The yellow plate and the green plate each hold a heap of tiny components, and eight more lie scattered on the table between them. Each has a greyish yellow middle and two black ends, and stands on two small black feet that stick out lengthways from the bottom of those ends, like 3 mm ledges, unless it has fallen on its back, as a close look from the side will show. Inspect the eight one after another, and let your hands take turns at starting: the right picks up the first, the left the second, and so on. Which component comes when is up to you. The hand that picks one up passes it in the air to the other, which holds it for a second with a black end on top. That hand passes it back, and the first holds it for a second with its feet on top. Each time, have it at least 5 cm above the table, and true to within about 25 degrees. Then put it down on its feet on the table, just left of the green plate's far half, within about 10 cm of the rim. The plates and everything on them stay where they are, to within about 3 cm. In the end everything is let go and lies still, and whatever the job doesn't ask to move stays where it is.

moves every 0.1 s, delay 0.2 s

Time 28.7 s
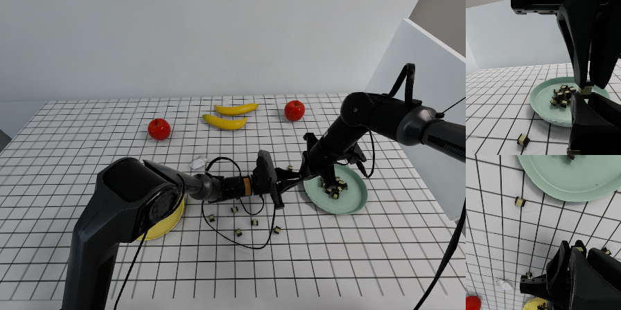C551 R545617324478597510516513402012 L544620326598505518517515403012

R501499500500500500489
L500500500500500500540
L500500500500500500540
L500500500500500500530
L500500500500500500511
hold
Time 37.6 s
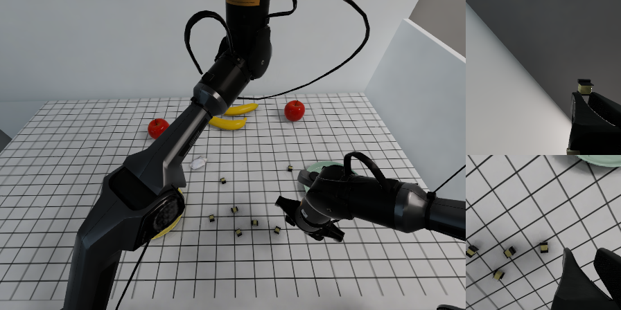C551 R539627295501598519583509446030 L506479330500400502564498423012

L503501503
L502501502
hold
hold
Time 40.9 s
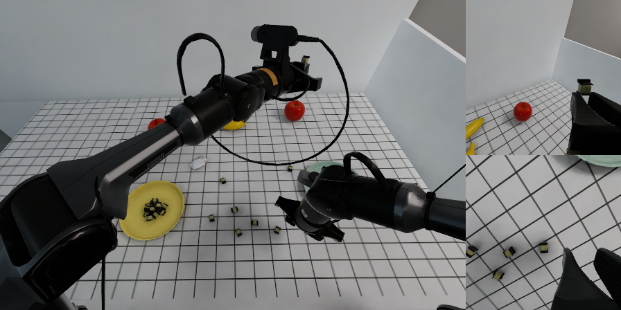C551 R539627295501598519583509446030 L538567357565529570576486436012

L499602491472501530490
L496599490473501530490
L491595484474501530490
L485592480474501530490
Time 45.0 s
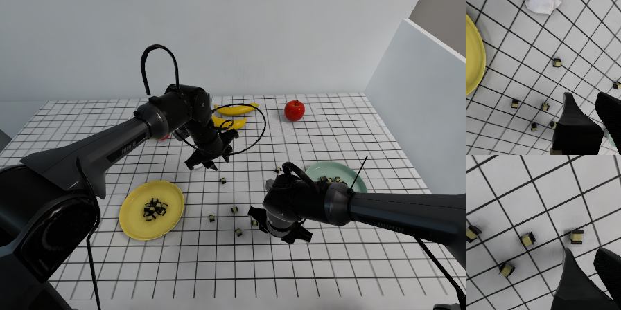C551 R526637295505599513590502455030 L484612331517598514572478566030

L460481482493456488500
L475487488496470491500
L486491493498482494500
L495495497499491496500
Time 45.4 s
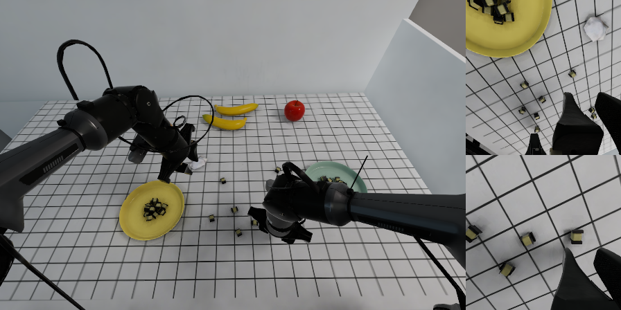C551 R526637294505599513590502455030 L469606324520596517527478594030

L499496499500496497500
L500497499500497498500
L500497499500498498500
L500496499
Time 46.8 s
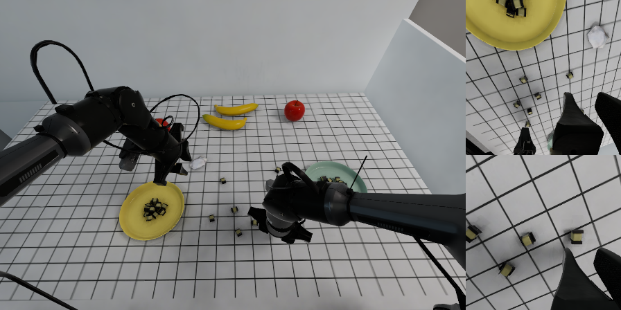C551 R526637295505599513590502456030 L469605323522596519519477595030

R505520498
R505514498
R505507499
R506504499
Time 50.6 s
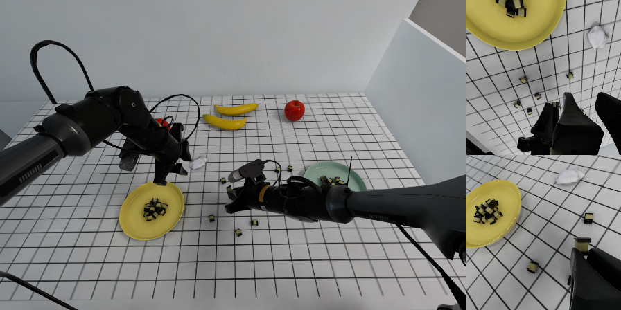C551 R491629322428556542564527572012 L469605323522596519519477595030

R453472522543468525490 L501503503498500500510
R463475516538474524490 L502506506497500501510
R476480508526483517490 L504517513493500502505
R486484504517490512490 L506529517489501503500
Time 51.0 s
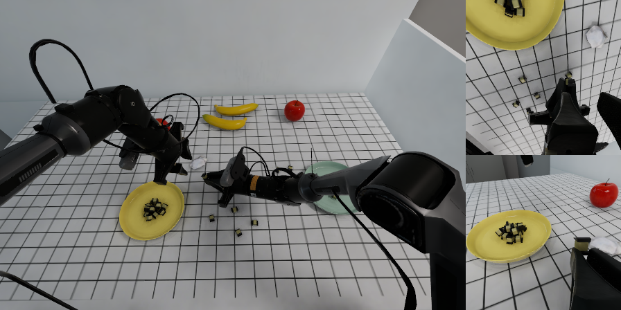C551 R474624330405517526526499597012 L469604325523595519519476595039

R493488502509495507490 L506535513491501503500
R496490502505498504490 L506536507494501502500
R498492502503500503490 L504526503497500501500
R498492503502500502490 L504519502
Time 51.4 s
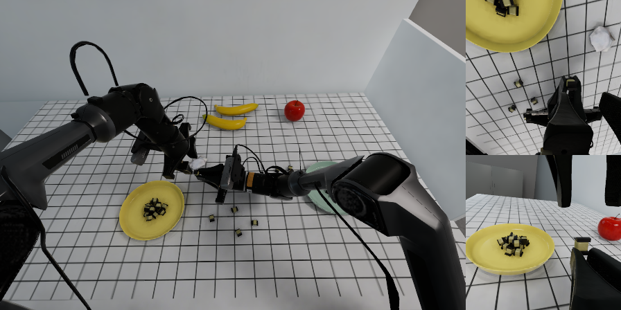C551 R471622331402506519518489598012 L470612329520597510520486597040

R498493503502500502490 L503513500
R498494503 L503511498
R499496501 L503509498
L503509498
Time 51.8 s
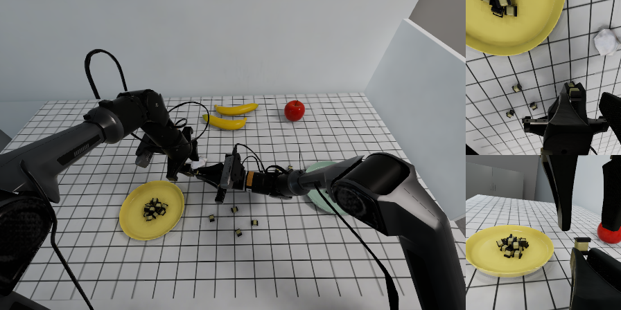C551 R471620331402505519518487598012 L471615330520597510519486597040

L503509498
L503509498
L502507498
L501504499
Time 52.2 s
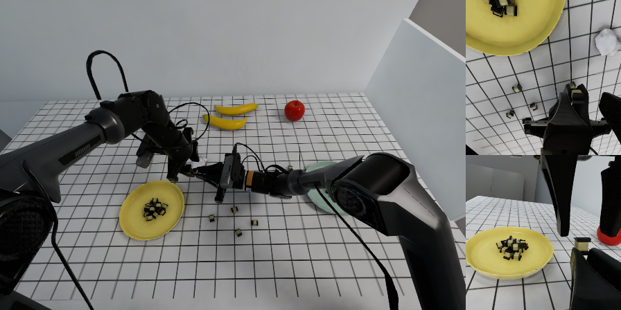C551 R471620331402504518518487598012 L471616330520598510520487597040

L501502499
hold
hold
hold
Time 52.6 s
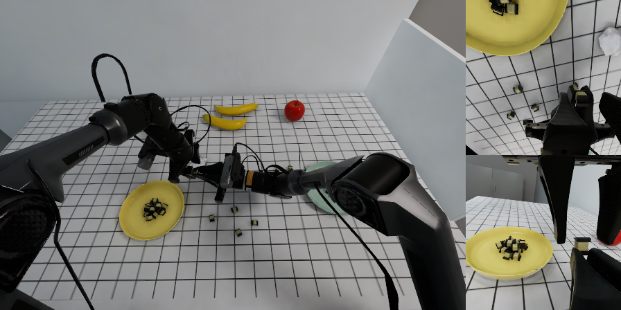C551 R471620331402504519518487597012 L471617329520598509520487597040

hold
L500500500500500500460
L500500500500500500460
L500500500500500500476
L500500500500500500489
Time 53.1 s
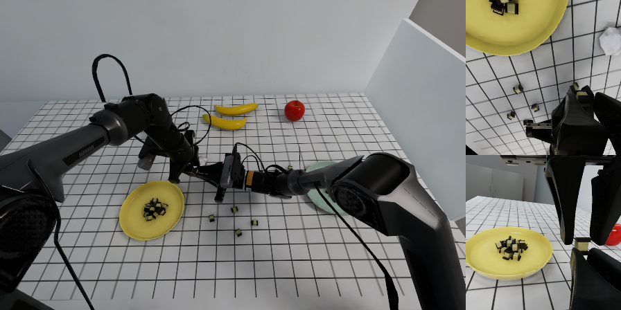C551 R471620331402504519518487597012 L471617330520598509520487597012

L500500500500500500489
L500500500500500500489
R500500500500500500540
R500500500500500500540
R500500500500500500530
R500500500500500500510
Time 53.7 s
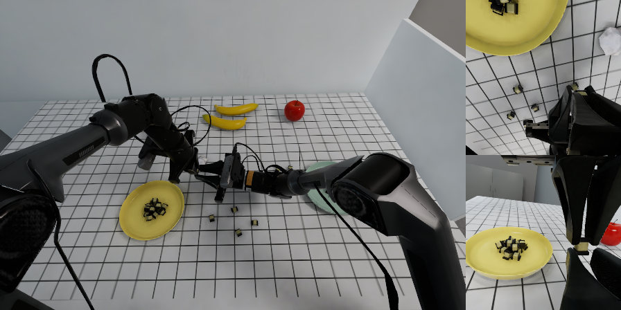C551 R471620331402504519518487597042 L471617330520598509520487597012

hold
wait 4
L500500500501506501490
L500500500503512501490
L500500500507531504490
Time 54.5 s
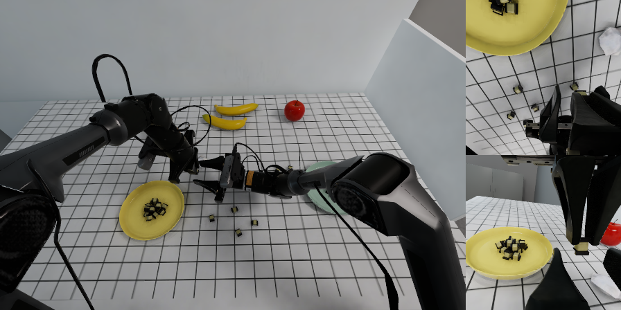C551 R471620331402504519518487597052 L471617330520598509521487597012

L499499499510546506490
L499499499512558507490
L498499500513562508490
L497499500514564508490
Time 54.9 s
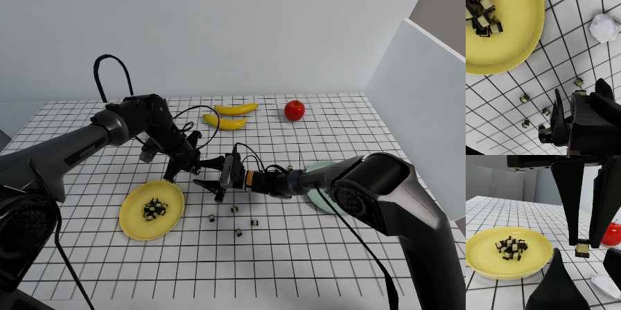C551 R471620331402504519518487597052 L472618330521597510565479573012

L497497501514564509490
L497497501514564509490
L497497501514564509490
L497497501514564508490
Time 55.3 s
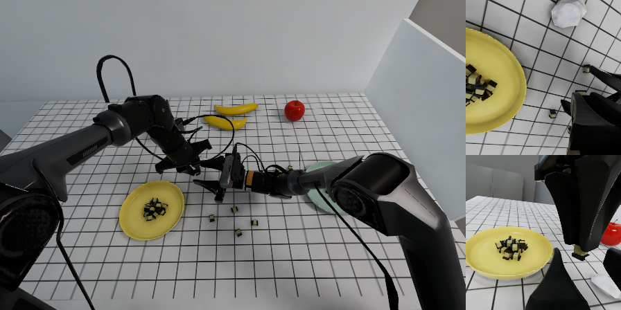C551 R471620331402504519518487597052 L472618330520597510597479508012

L497496501514564508490
L498496501514564508490
L498496501515564509490
L498496502515564508490
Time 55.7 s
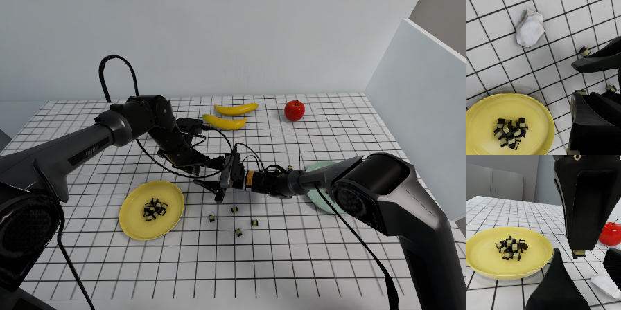C551 R471620331402504519518487597052 L472618330520598509579489439012

L498496503516564508490
L498496503516563508490
L497496502516562508490
L498495502512548506490
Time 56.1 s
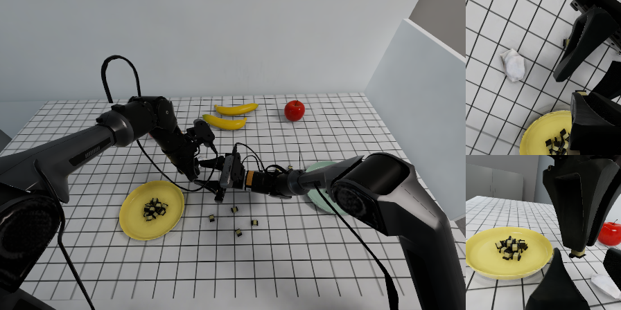C551 R471620331402504519518487597052 L472618331520598509528503404012

L498494502509534504490
L498494502506517502490
L498495502504508501490
L498495502503502500490
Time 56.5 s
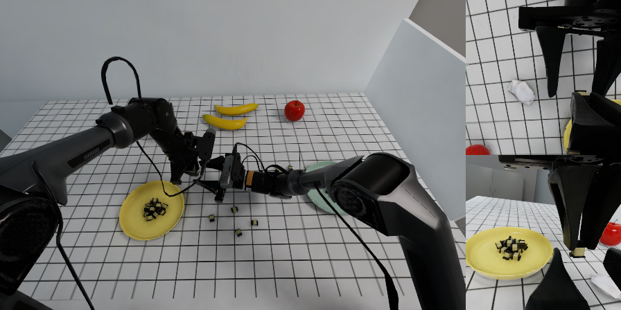C551 R471620331402504519518487597052 L472618331520598509482513403012

L498495502
L498495502
L498495502
L498496501
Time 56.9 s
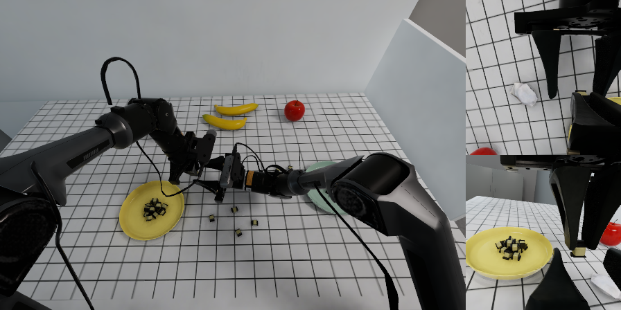C551 R471620331402504519518487597052 L472618331520597510481514403012

L498497501
L498499501
hold
hold
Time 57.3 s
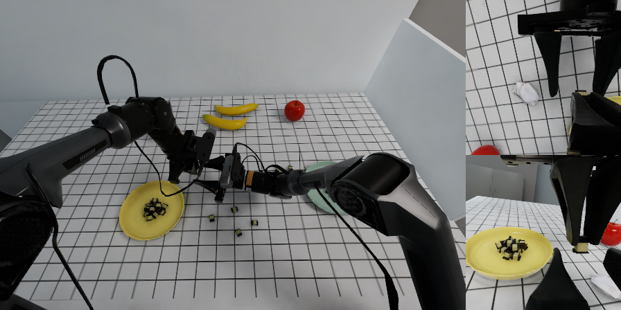C551 R471620331402504519518487597052 L473617331520597511481515403012

R500500500500500500460
R500500500500500500460
R500500500500500500464
R500500500500500500483
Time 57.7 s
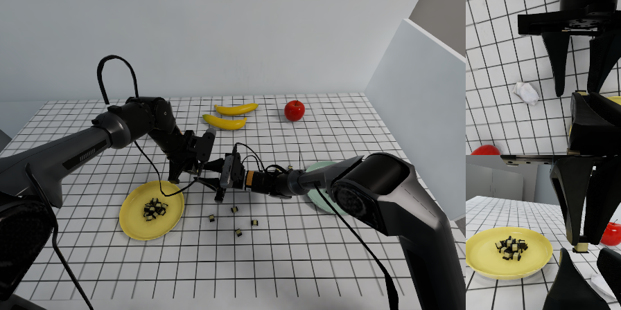C551 R471620331402504519518487597017 L472617331520597511481515403012

R500500500500500500489
R500500500500500500489
R500500500500500500489
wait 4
L500500500500500500519
L500500500500500500519
L500500500499500500513
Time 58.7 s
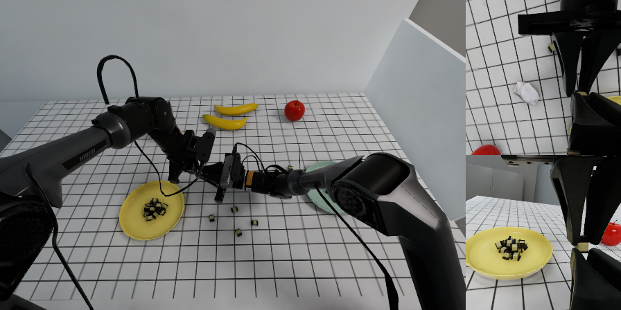C551 R471620331402504519518487597012 L472617331520597511481515403016

hold
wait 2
R506500500 L499492500
R513500500500500499490 L498485499
R537494503502503497490 L497481497
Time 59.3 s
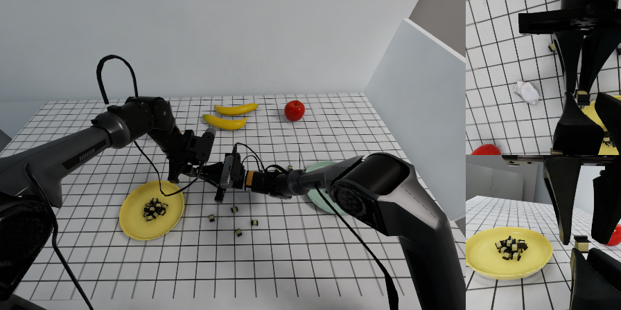C551 R471620331402504519518487597012 L472616332520597512481516403030

R558486506505505495490 L496479496
R550459526510509502490 L497484497
R533436545513512510490 L498491497
R515418552515512517490 L500497496500497500500
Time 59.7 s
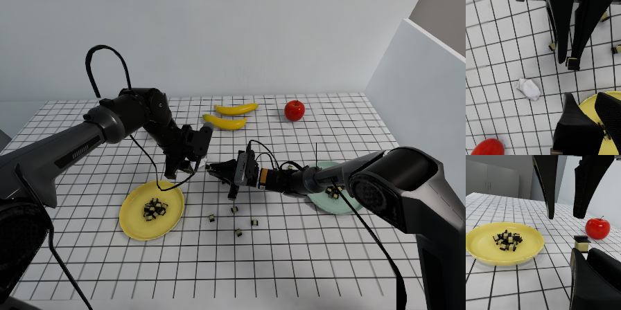C551 R485615335403505525524483596012 L471611331520597511481515403030

R506408554515512521490 L501499496499494500500
R504401549514511524490 L505507490496480500500
R505399544512510526490 L508514483492467500500
R508397535511508528490 L512520478491455499500
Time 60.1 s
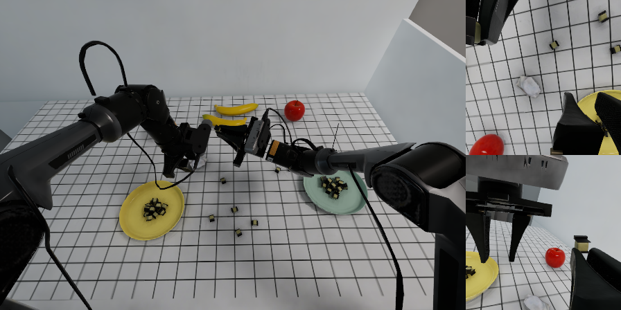C551 R487588353409480536541473587012 L471611331519597511488514402030

R510397527511506529490 L514521478492449499500
R514400517510503529490 L515522478494446499500
R517401509510501530490 L515522478495446499500
R523402499510499531490 L514522478496446499500
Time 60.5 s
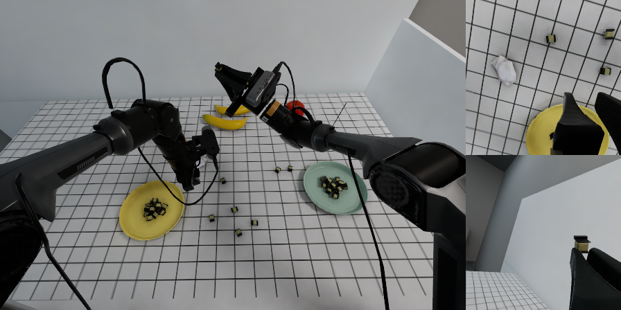C551 R491551364424447538557476579012 L474618323513599509540503408030

R528404492510497531490 L513521478497447500500
R534407483510495532490 L513521478499447500500
R539410477510493532490 L512521478500447500500
R544417469511491532490 L512521478501448500500
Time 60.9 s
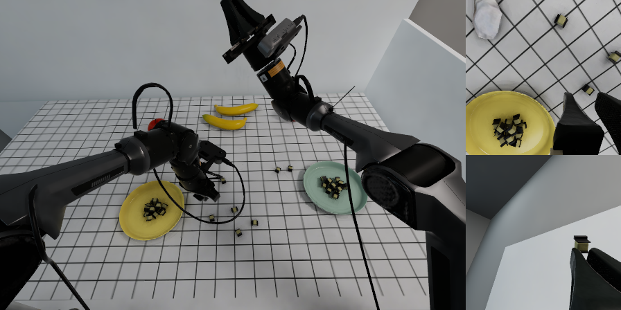C551 R500517362449419528563487577012 L478626315506599510585500448030

R548423464511489532490 L511521478501449499500
R546438465510489528490 L510520480502456499500
R542451468508488524490 L508519482502461499500
R527472481505491515490 L506514487502474500500
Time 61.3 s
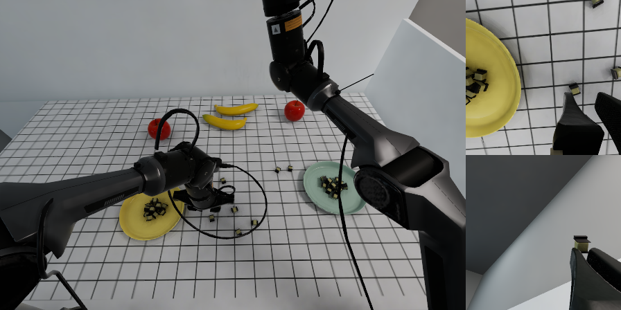C551 R517488350481402510558497582012 L481632307499599512600501503030

R514487492502494508490 L503510492501484500500
R503498501499497503490 L502507496501494500500
R497503505498498500490 L501505497
R495504506497499499490 L501504497
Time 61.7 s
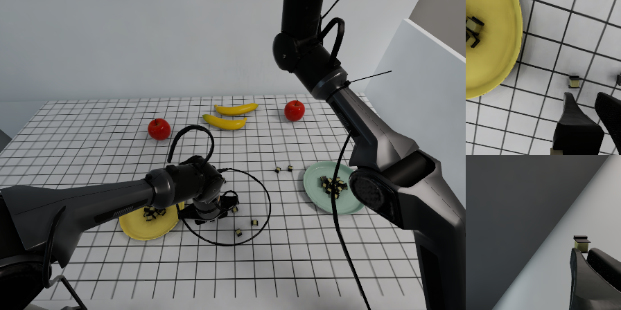C551 R526479342496400501552499585012 L482635304496599513596500526030

R495504505 L501504497
R495504505 L501504497
R496502504 L500503498
R498500502 L500502499
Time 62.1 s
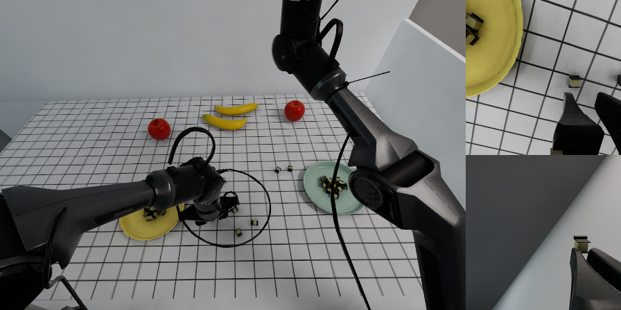C551 R525480344496400503552500586012 L483635304496599514596500527030

hold
hold
hold
R497500506497499498490
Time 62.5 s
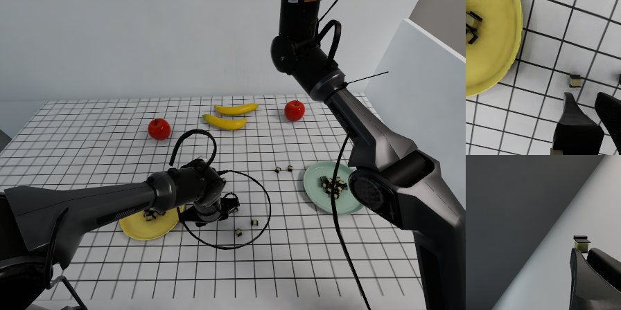C551 R525481344495400503552501586012 L483636303496599514596500526030

R494500511494499496490
R485508531480499489490
R477515549468499482490
R476537557457500477490
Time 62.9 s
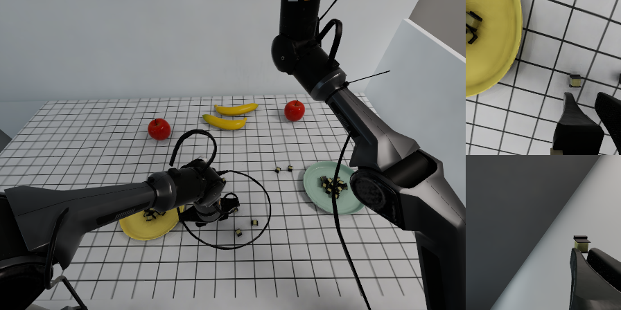C551 R521482350488402516551508586012 L483636303496599514596500526030

R478555558452500474490
R487576547451501474490
R496588537452501475490
R503596523455502477490
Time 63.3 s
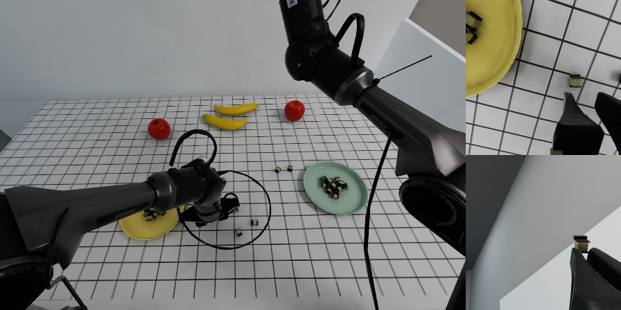C551 R514497366465427559555535576012 L483636303496599514596500526030

R508600513458502479490
R512601504461502480490
R515601500463503481490
R518600494464503482490
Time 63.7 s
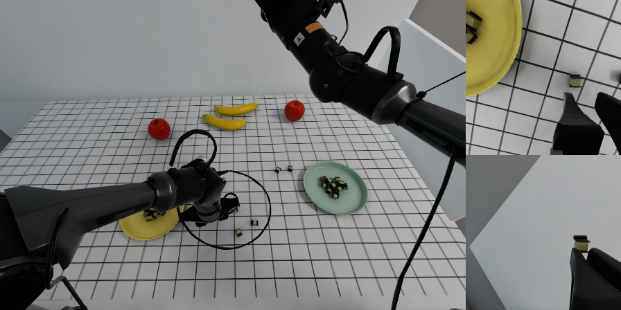C551 R515536371453483586568555548012 L483636303496599514596500526030

R521599489465503482490
R524598485464504482490
R526597483464505483490
R528596480463506483490
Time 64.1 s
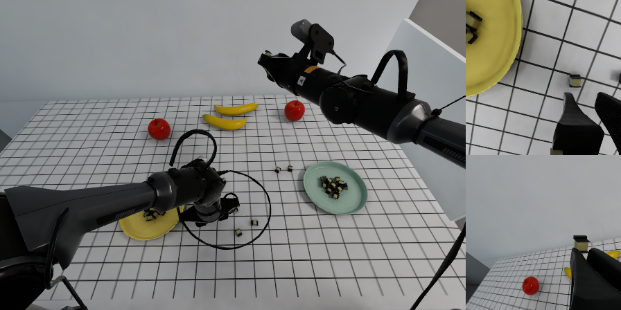C551 R520567366455525586580555525012 L483636303496599514596500526030

R529596479463506482490
R531598476461506480490
R533599473459506479490
R537591467459507478490 L500505500
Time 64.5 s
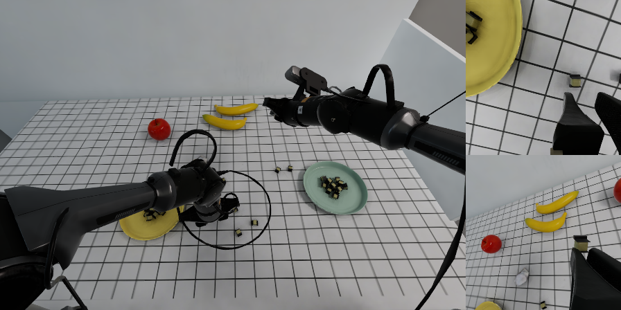C551 R529599357469567568590544498012 L483636303496599514596500526030

R539581463459508478490 L500510500
R536569465465507481490 L500516500
R533561468470507483490 L500520501500499500500
R522548482483504489490 L500516501
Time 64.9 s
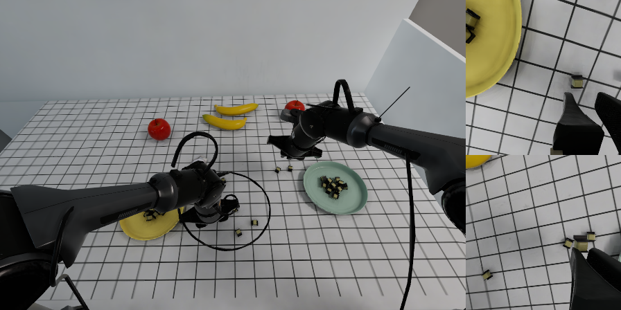C551 R540628343493595529596514476012 L482638303496599513597501526030

R514539494492502494490 L500510501
R508524503498501497490 L500504502
R506516505 L500501502
R505509505
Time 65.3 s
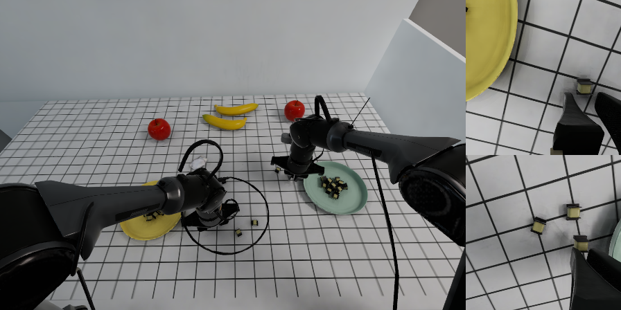C551 R545642337502599513596502472012 L483643303495599513596501527030

R505505505
R505505504
R505505504
R505505504
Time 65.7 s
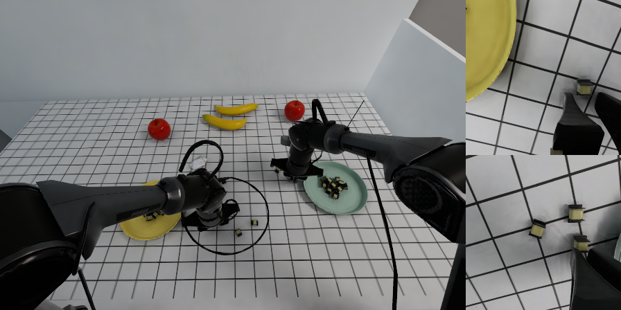C551 R545643338502599513596502471012 L483643303495599513596501527030

R505504504
R504503503
R503502502
R502501501
hold
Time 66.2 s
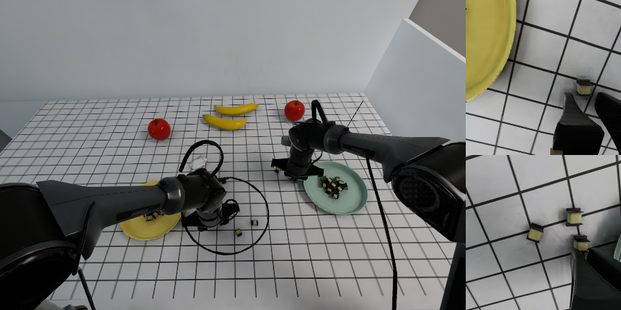C551 R546643338503599514596501472012 L483643303495599513596501527030

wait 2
R500501500500500500514
R500501500500500500513
R500501500500500500509
hold
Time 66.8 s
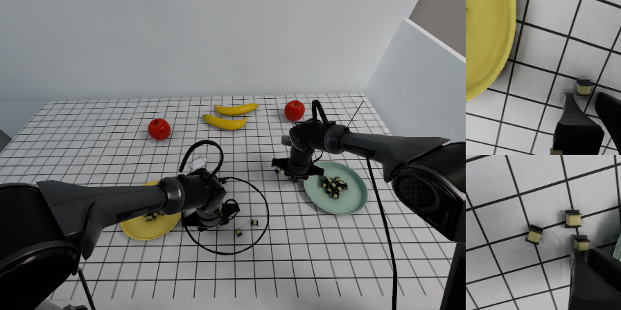C551 R546644339504599514596501471024 L483643303495599513596501527030

hold
hold
R499497500 L500500500500500500470
R499494500 L500500500500500500470
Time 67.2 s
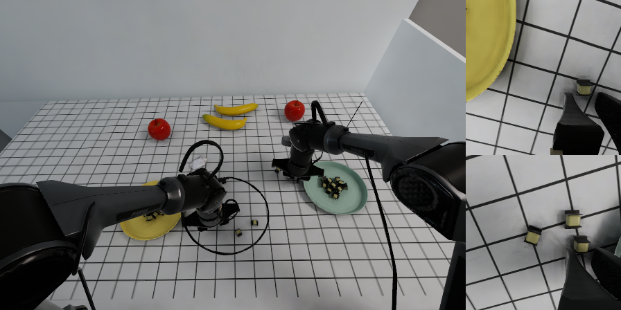C551 R546644339504599514596500471024 L483643303495599513596501527030

R499485500 L500500500500500500486
R500475500 L500500500500500500489
R500466498501505502500 L500494500500500500489
R499461496501511505500 L500489500500500500489
